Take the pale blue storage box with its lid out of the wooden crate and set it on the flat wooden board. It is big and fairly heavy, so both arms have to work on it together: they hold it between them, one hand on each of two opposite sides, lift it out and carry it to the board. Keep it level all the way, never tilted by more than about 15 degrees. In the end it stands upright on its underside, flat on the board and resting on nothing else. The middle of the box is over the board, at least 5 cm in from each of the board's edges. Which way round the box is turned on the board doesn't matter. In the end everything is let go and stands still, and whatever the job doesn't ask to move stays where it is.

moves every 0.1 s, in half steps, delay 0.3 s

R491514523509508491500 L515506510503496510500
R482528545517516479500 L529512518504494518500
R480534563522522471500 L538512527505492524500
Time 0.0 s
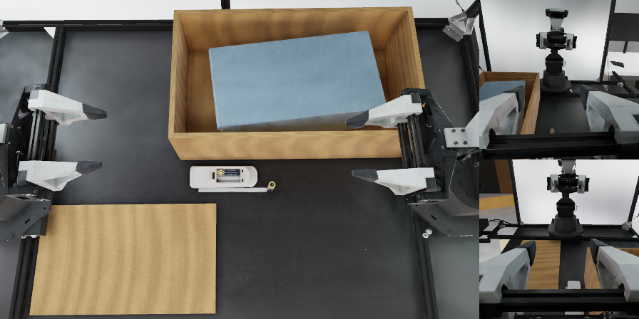C574 R538618287400495496496498600063 L458616290600493503503497400063

R481528567524522470500 L541506531507490523500
R485526569522522471500 L541506533507490523500
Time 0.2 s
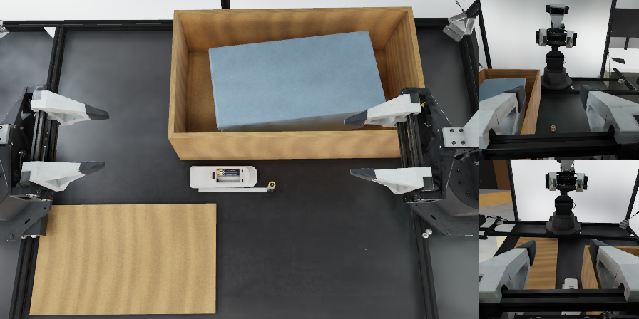C574 R537622291400501500500493600063 L460618291600499504504499400063

R490528572522520469500 L541506533507490523500
R496528573520520467500 L539506535505492524500
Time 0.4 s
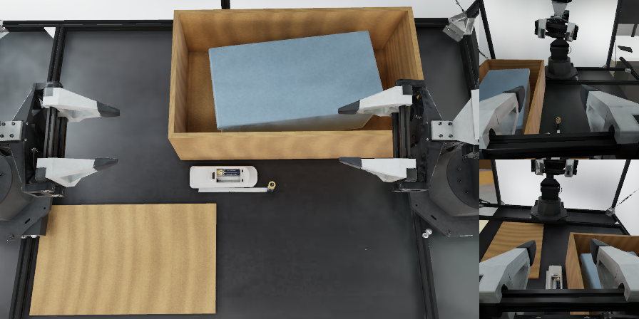C574 R536625295400508505504487599063 L462620293600505506506501400063

R500528575518518467500 L537508537505492524500
R506530574514516466500 L538510539505492525500
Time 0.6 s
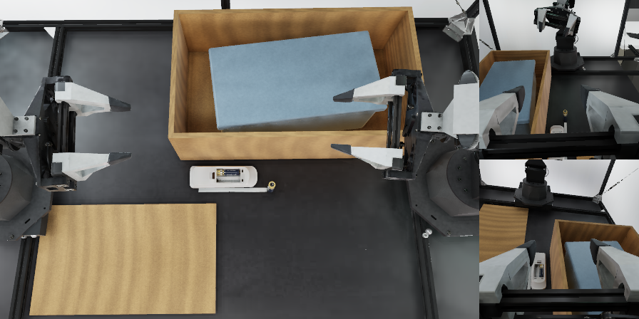C574 R535629303403520515510477597063 L466622296598515509509505401063

R510528573510516466500 L536510542505492525500
R509516551501512478500 L524502531504494518500
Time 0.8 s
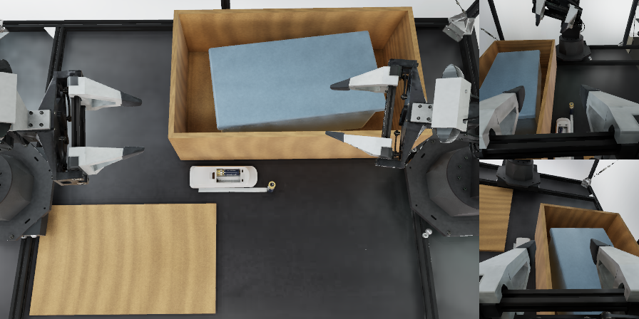C574 R536632308406527520512471595063 L469624298597521511510506401063

R513514549497512478500 L524504531502494518500
R517520554498512472500 L527510535501494522500
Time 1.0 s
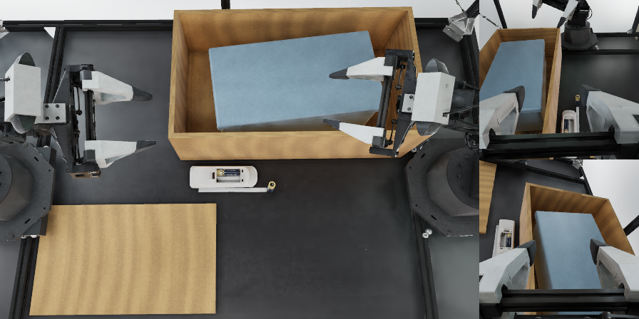C574 R537636314411537527513464592063 L472626301594530514512508401063

R514514546499510478500 L522504531500494516500
R521516548497510476500 L521504536500494518500
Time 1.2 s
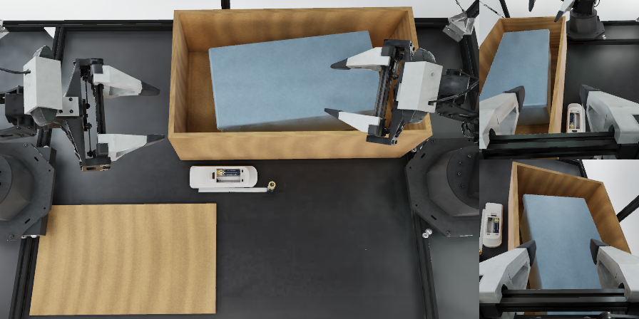C574 R538639319416544530513462591063 L474628304592536516513510401063

R527520551496508472500 L523508539499494522500
R524514543497508478500 L520504532498494516500
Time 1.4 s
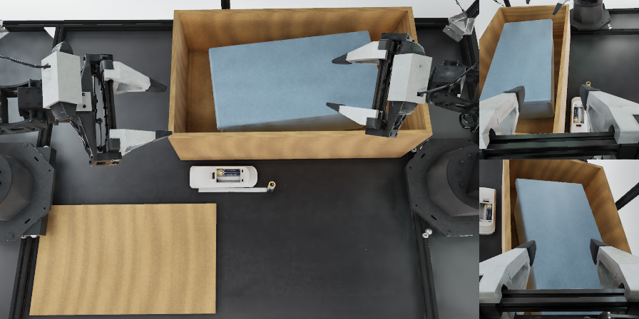C574 R540642324421552533512461591063 L475631307588543517514511402063

R530516544493508477500 L519508536496494519500
R536520544492504471500 L521514539497496523500
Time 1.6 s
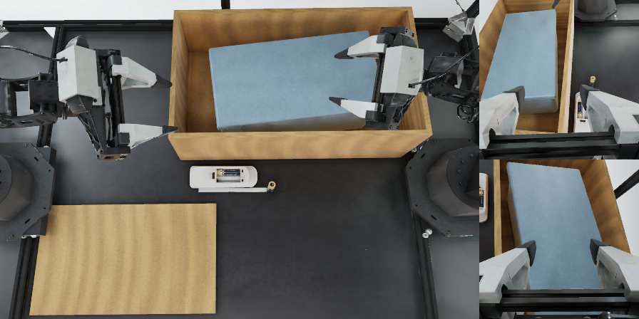C574 R542644328427559534510460591063 L477633309585550519514512402063

R529512538493506479500 L517508536496496519500
R535512536489504479500 L515510538494494519500
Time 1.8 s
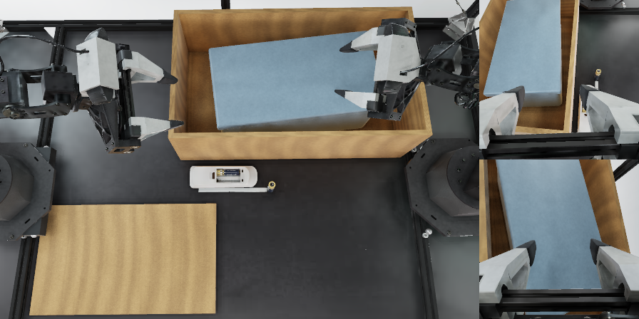C574 R546648332434567535508460591063 L479636313580557519515512402063

R543516535484500474500 L518518542493496525500
R537510531487502480500 L513510535496496519500
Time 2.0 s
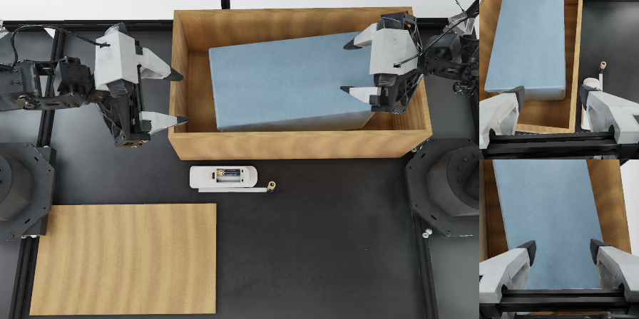C574 R549650336440573534507462592063 L480638315575563519515513402063

R544510528481500480500 L511514539493496521500
R550510526479496479500 L512518543492498527500
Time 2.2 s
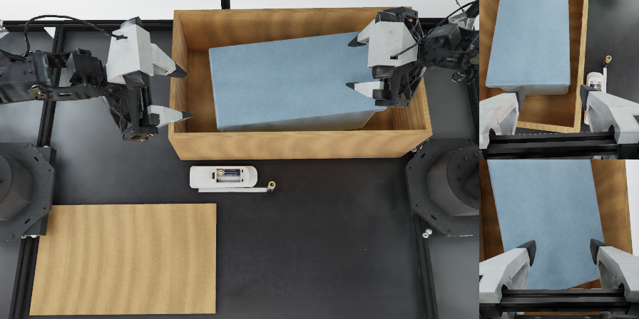C574 R552652338446578532503464593063 L481641318570569519515512402063

R541504523482500484500 L509512537493498521500
R539500517480498489500 L505510536492498517500
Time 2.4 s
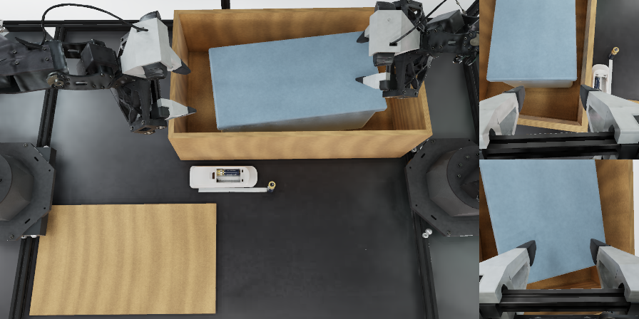C574 R557654341453584528501469595063 L482644321564575518515511402063

R534496510481492491500 L507508533490500517500
R538496513481496493500 L505510534490498517500
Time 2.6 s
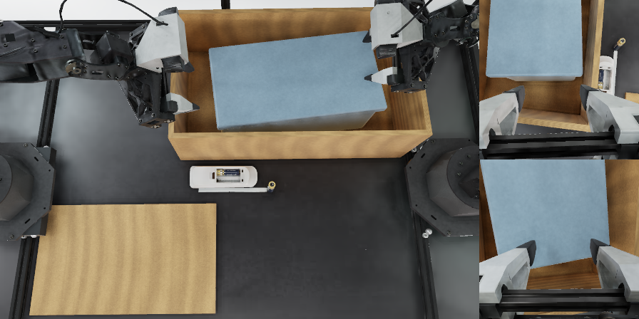C574 R562656343459589522497475597063 L482648324556581516514510402063

R525494509485498496500 L503498526493498511500
R519490506488496500500 L503496520495500509500
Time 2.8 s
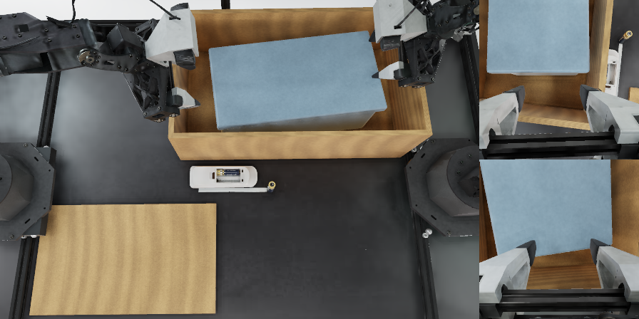C574 R565657344463592515494481598063 L482651327551585514514508401063

R514488502488496502500 L503494520495500507500
R517486504488496502500 L503492520495500507500
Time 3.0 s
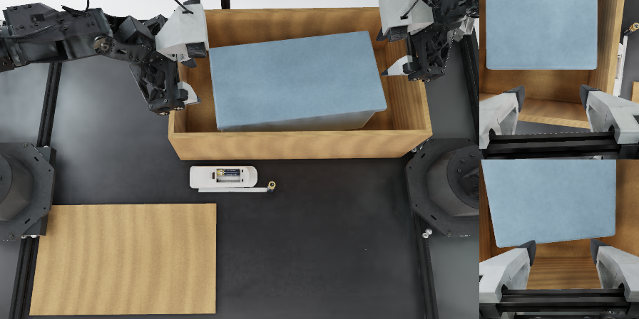C574 R569658345466593510493487599063 L482653330544589511514505401063

R514488502490496501500 L502490518497500505500
R510488503492496501500 L504488516496500503500
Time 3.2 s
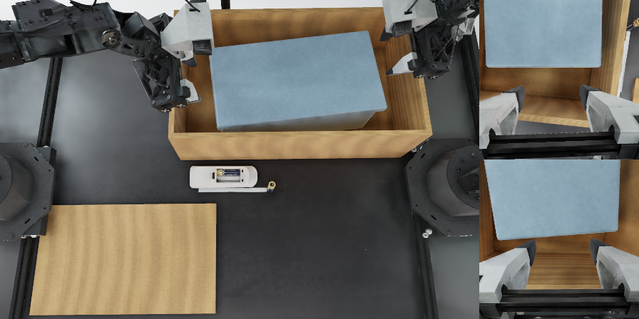C574 R571658345467594505491491599063 L482655331541591509513504401063

R510488503492498501500 L504490516496500503500
R510486503492498501500 L502490516497498505500
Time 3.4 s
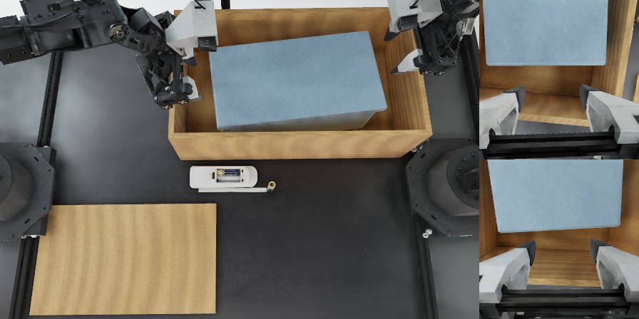C574 R574658346467594500489496599063 L481657332536593507513502401063

R508486501494498503500 L502486514
R502488500 L503482510
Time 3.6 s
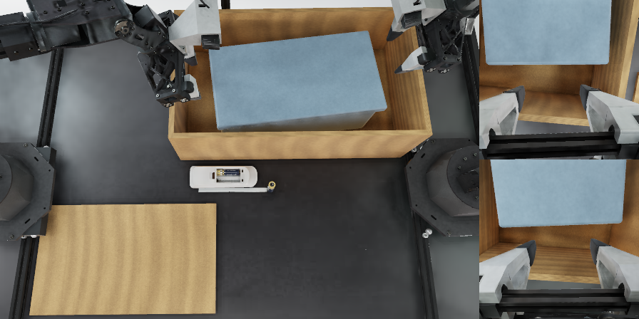C574 R575658346468595498489498599063 L481658333535594505513501401063

R496488501 L505478507
R494488501 L505476505
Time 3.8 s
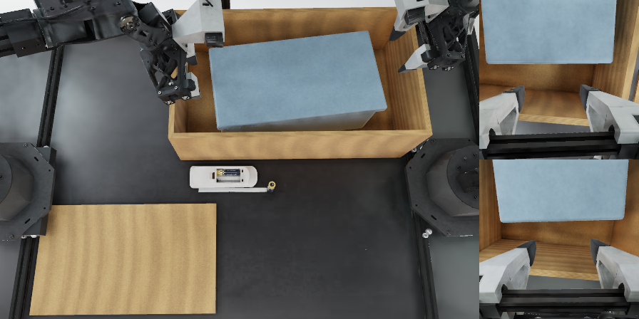C574 R576658346468595495488501599063 L481659334532595504513500401063

R494488501 L505476505
R494488501 L505476505
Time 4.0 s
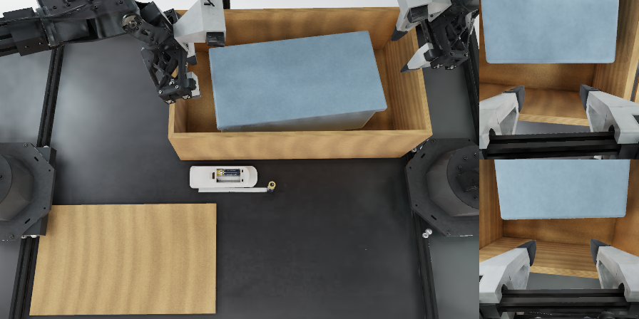C574 R577658346468595494488502599063 L481659334531595503513499401063

R496490501 L505476505
R496492501 L503480506
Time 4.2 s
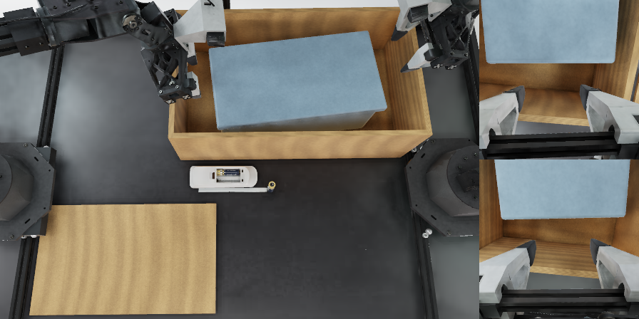C574 R577658346468595494488502599063 L481659334531595503513499401063

R498494500 L503482504
R498496500 L502484502
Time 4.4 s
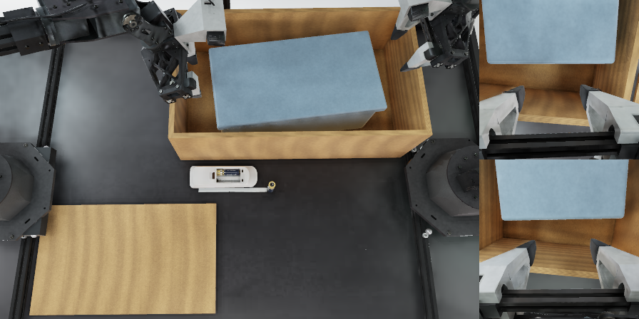C574 R576657346467594494488502599063 L481659334532595504513499401063

L502488500
L500494498
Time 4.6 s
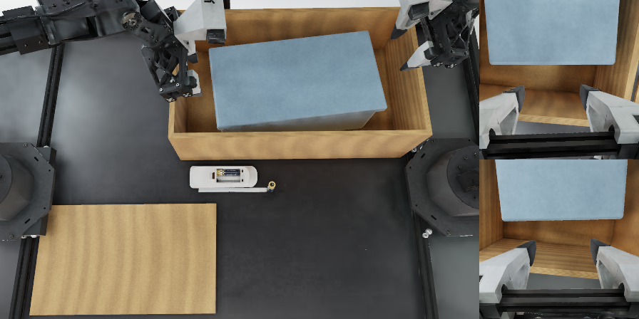C574 R576657346467594494488502599063 L482658335532595504513500401063

hold
hold
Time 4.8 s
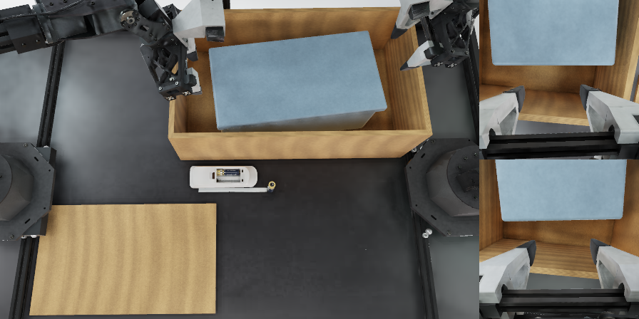C574 R576656346467594495488501599063 L482657335533594504513500401063

hold
hold
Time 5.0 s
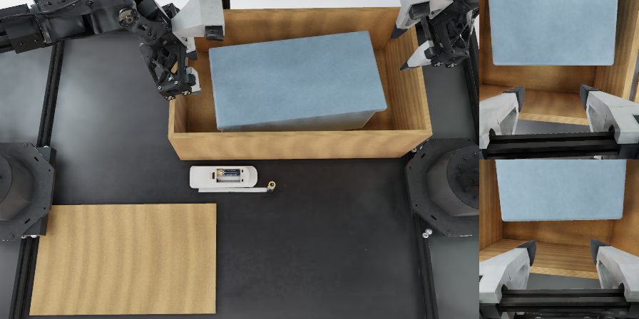C574 R576656346467594495488501599063 L482656335533594505513500401063

R498530498 L506532497
R495562497 L509560495
R497562494 L507564491
R499566492 L501578492497502506500
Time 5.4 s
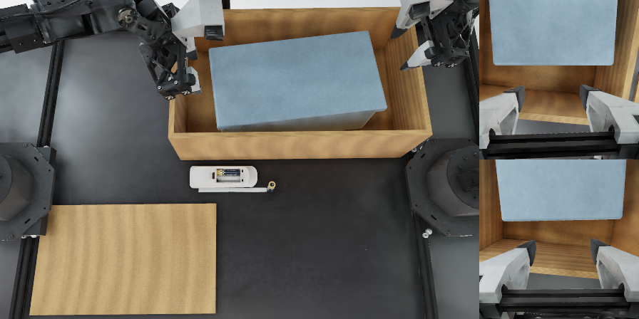C574 R576657346467594495488501599063 L482656335534594505514500401063

R499572492 L498584488497502506500
R497572490 L500584488497504506500
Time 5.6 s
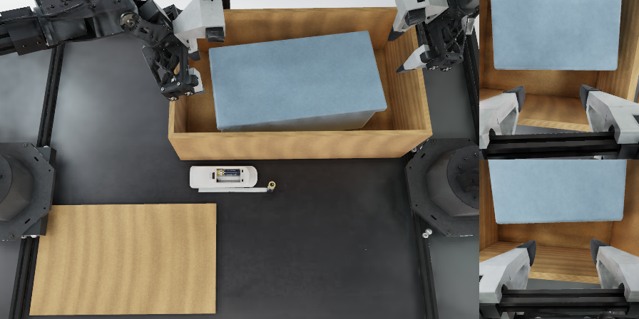C574 R576661347466594496488499599063 L483659336536593506514501401063

R492566489 L505576489497504505500
R488550487 L507560489499504504500
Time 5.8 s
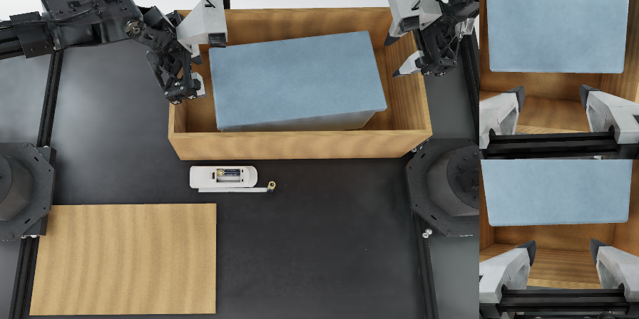C574 R575667347466594497488499599063 L484665336535593506515501401063

R488536487 L507548489499502504500
R488524487494498501500 L506534487
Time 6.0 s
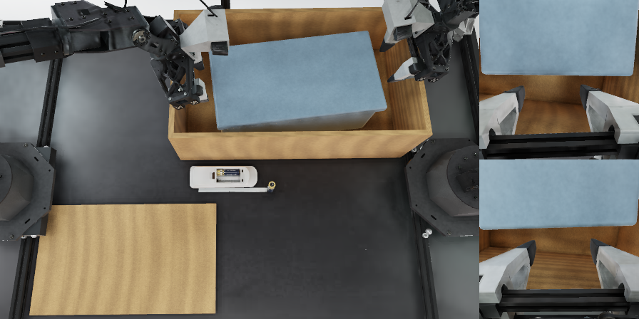C574 R575671347466594497488499599063 L484669336535593506515500401063

R490518487494498503500 L506530487498502500500
R490514487495498505500 L509524489498502498500
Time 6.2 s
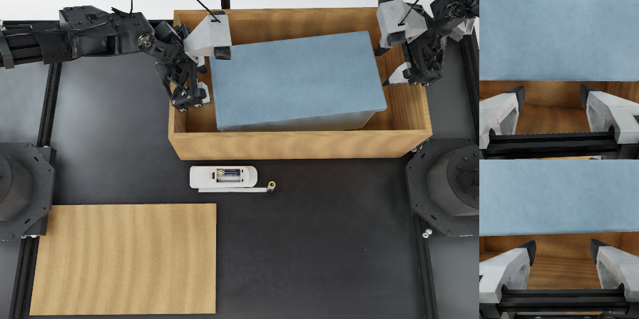C574 R574674347466594497488499599063 L485672337536593506515501401063

R490512487495498505500 L509522489498502498500
R490512487495500505500 L509522489499502496500
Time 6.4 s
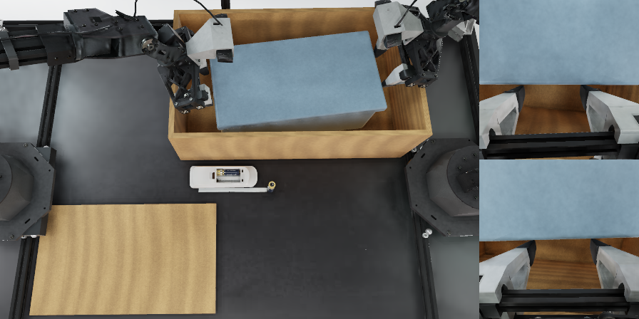C574 R572675347465593496488500599063 L486673337536593506514501401063

R488510487495500507500 L511520490
R481504480492498513500 L516514488502502486500
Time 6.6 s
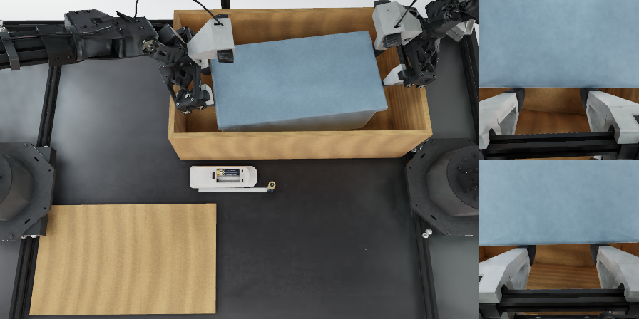C574 R572675347463593496488499599063 L487673337537593506514501401063

R474500471489494522500 L524506483503500475500
R467484466488494532500 L530490484505500465500
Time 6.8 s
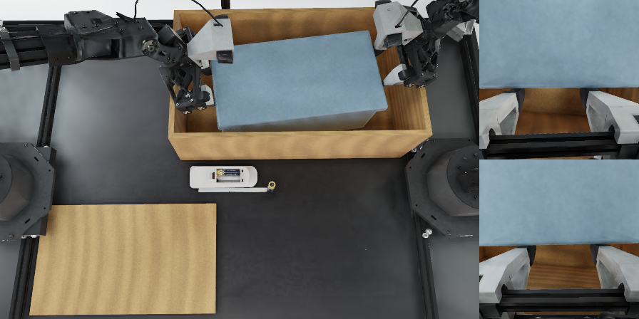C574 R572675347462593496487499599063 L487674337538592506513501401063

R458468461485494540500 L534474485507502459500
R454452462486496546500 L533456491504506457500
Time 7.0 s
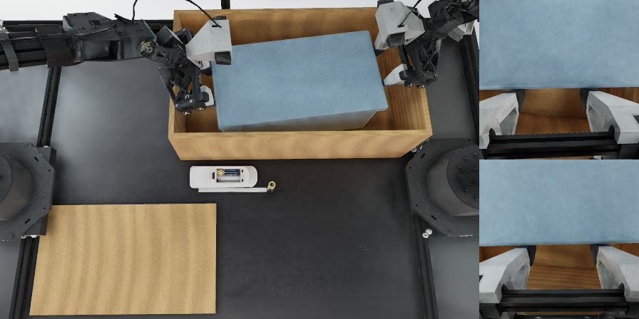C574 R572675347459591496487499599063 L487674337542591507512502401063

R453440464489498550500 L530440496504508455500
R464440475493504549500 L521430507502510455500
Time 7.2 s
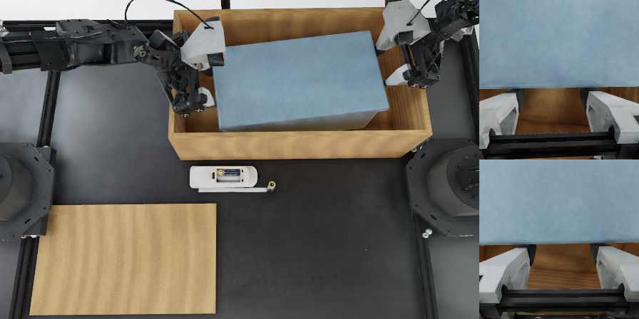C574 R572674346451587493488501599063 L488674336552585508512502401063

R474442485494508547500 L516422514500512456500
R480446489495508541500 L512422513499506460500
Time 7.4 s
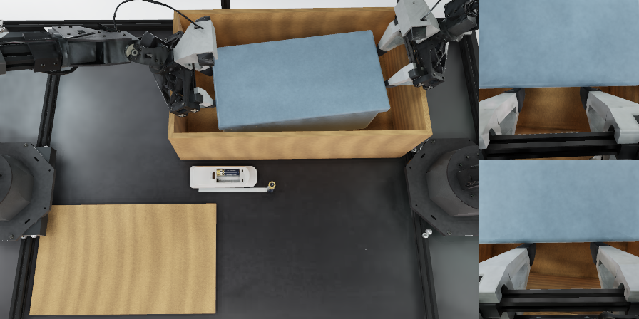C574 R571671345443582492489502599063 L488674337557582507510501401063

R485446492497506537500 L507428509497502464500
R486460490497502525500 L508448499497498476500
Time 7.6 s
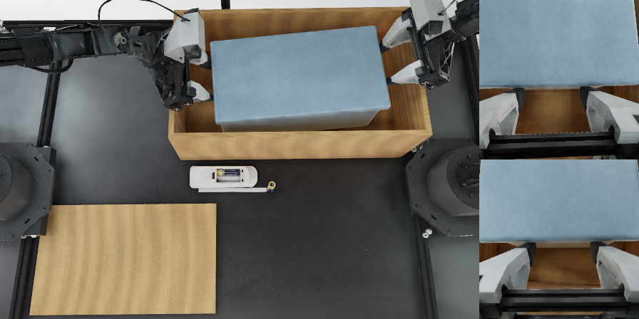C574 R571667345431573494493501600063 L488669341568573505505502400063

R485476490496500515500 L507466493496498486500
R484488488497500508500 L508480487495500493500
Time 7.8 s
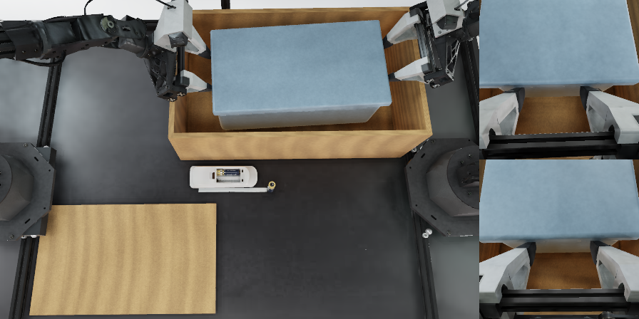C574 R571663345425566496495500600063 L488664342575566504504502400063

R484490488497498508500 L508484487495500495500
R485490490497498508500 L509484489495500495500
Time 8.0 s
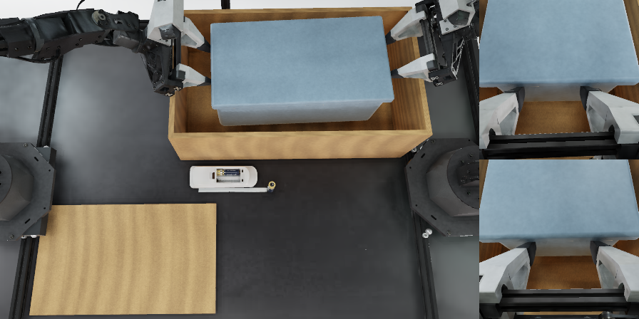C574 R571661346423564497496500600063 L488662343577564505504502400063

R486490490497498508500 L509484489495498495500
R486492490497498506500 L509484489497498494500
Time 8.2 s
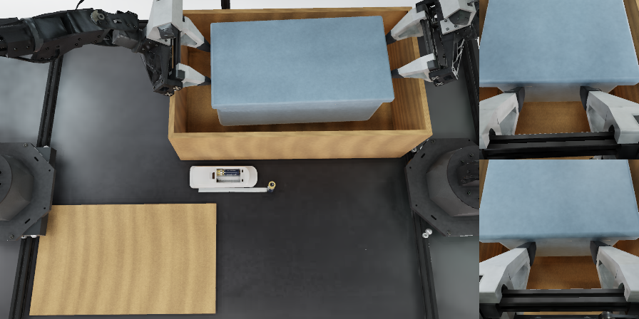C574 R571661345423563497496500600063 L488662343577563504504502400063

R486492490497498506500 L509486489
R486494490497498506500 L509486489
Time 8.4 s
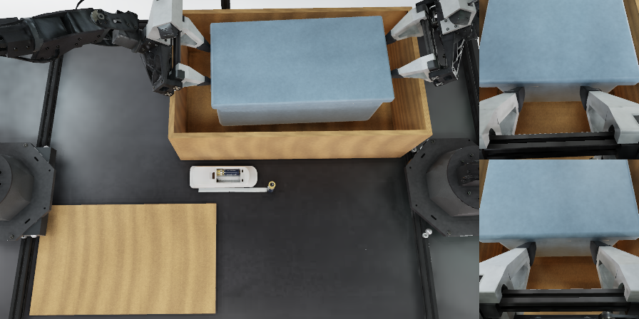C574 R570661345422563497496501600063 L488662343577563504504502400063

R486494490497498506500 L509486489
R486494490497498505500 L509486489
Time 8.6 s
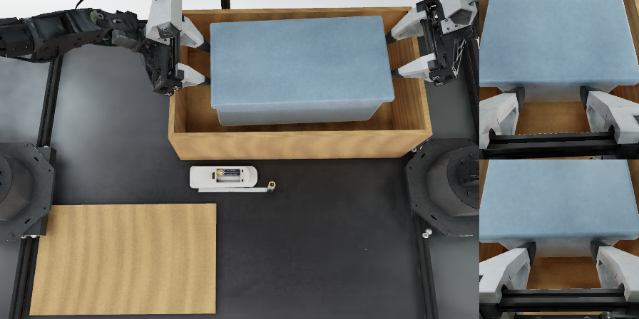C574 R570661345422563497496501600063 L488662343578563504504501400063

R486492490 L509486489
R486494490 L509486489
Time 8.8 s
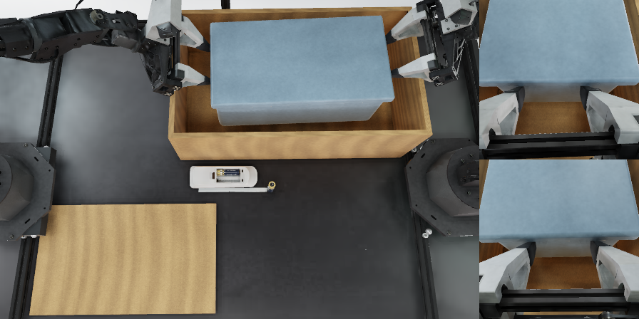C574 R570661345422562497497501600063 L488662343578563505505501400063

R487494492 L509488489
R487494492 L509488489
R486494490 L509486489
R486494490 L509488489
R475470481497492508500 L521466473497504494500
R461448469496488513500 L533442457497506492500
R460408471498488512500 L531402458497506492500
R462378475501488510500 L529368464501506490500
R454362470503488510500 L523344463502504488500
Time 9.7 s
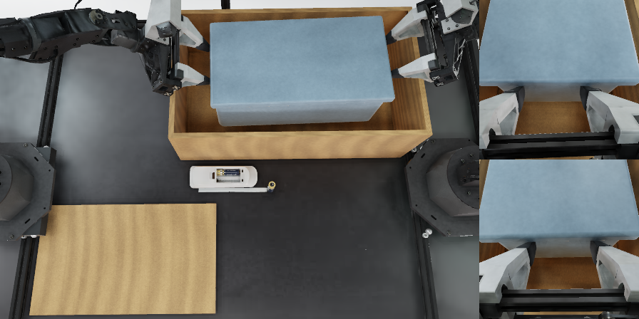C574 R570659345421562496497502600063 L488661342577563504505501400063

R444360461503488510500 L514338456502504486500
R428370445501488510500 L496348440502504486500
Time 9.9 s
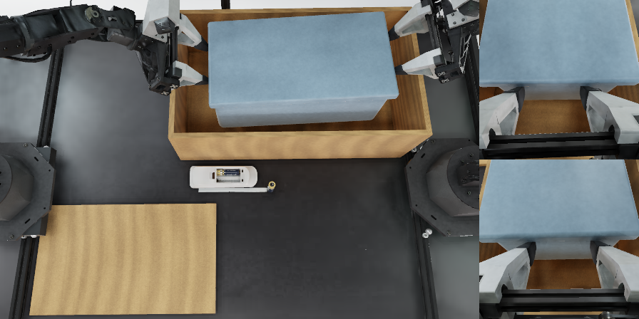C574 R570650344421561496497503600063 L487653341577564503505499400063

R416380435501490510500 L482362430500506486500
R411412423499490510500 L473398423500506488500
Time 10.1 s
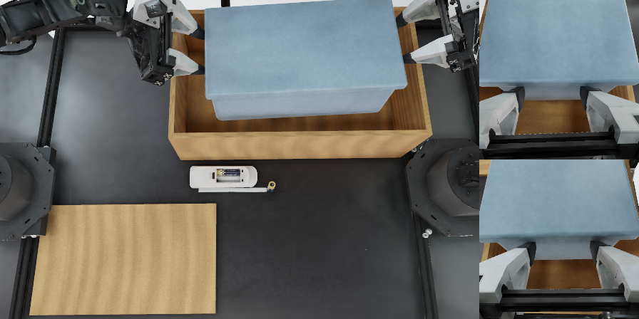C574 R569642343421561496497502600063 L486645340577563504505500400063

R411440421501492510500 L471430423498504488500
R420458432499492510500 L479464432497504490500
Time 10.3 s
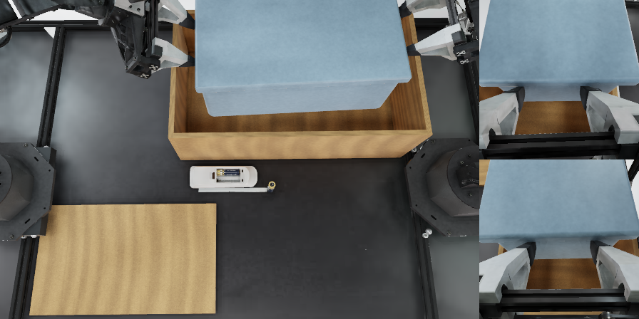C574 R565633340421561496497502600063 L483635338578563505506500400063

R422468430499492510500 L478488428495504495500
R421478426497494510500 L475502423494504497500
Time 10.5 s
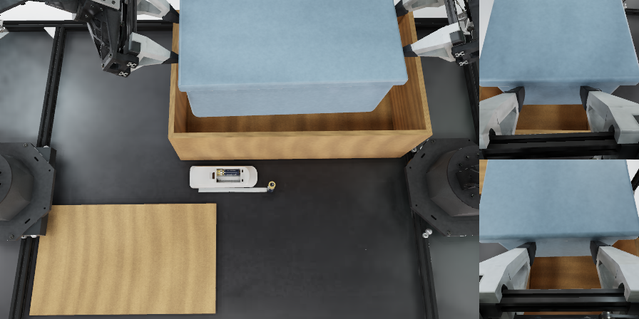C574 R560628336421561497497501600063 L478626334580560506506502400063

R435482438497494510500 L489506437494504497500
R439484436495496511500 L491508437492504497500
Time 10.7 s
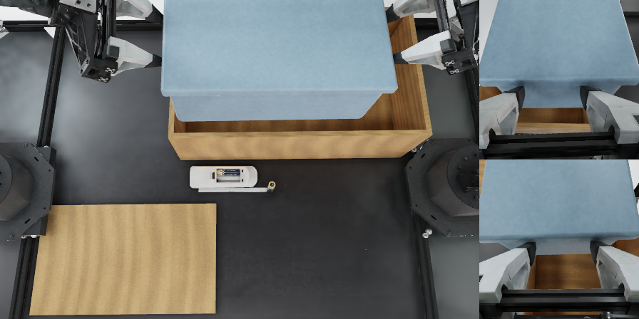C574 R556626332421562498498500600063 L473622330581559507506503400063

R436484432497498510500 L487508431492504497500
R435484422497498508500 L481508422492502497500
